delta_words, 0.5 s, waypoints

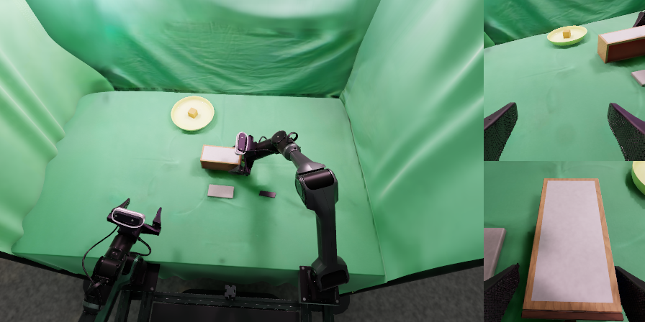R -14 973 543, -74 67 7, 10 1 99, 100. L -307 901 323, 16 34 93, 96 18 -23, 100. Camera 1019, 1 88 48, 100 -1 0

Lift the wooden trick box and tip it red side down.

R left 4 down 6 away 5 tipaway 1 cw 1
